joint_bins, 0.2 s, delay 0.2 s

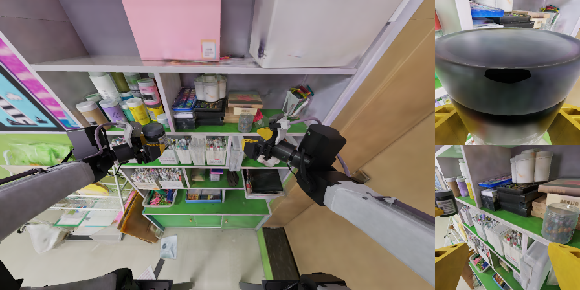R joints 1 73 44 22 -41 -2, 381 -120 345, 73 68 -7, 68 -73 -5, 88. L joints 22 85 53 6 65 18, 397 238 297, 69 -70 -19, -69 -72 10, 71. Camera 42 7 610, 74 0 -67, 0 -100 1

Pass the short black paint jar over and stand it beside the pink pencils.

124 129 127 132 106 128 239 114 126 127 119 133 137 157
